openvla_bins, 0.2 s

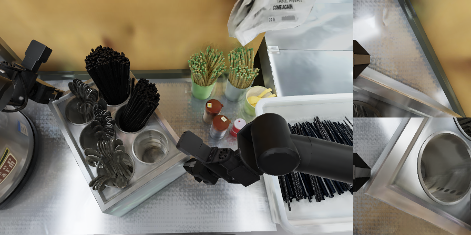R 38 147 709, -47 19 86, 44 -79 42, 0. L -380 -76 771, 18 3 98, 88 44 -18, 0. Camera 864, 0 -43 -90

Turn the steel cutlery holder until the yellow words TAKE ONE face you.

131 121 129 128 125 122 0 125 135 124 128 127 128 0
